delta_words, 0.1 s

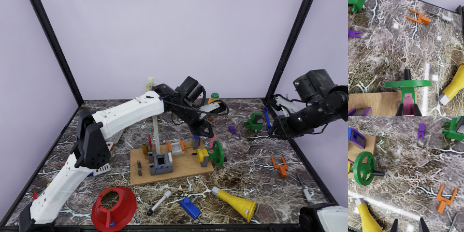R 325 431 408, -21 88 42, 96 10 28, 22. L 129 491 466, 70 71 -6, 17 -24 -96, 11. Camera 653, -1 65 76, 100 1 0

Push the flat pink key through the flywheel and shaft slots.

R right 0 tipaway 0 open 1 L right 2 down 9 near 3 ccw 1 tipleft 1 close 11
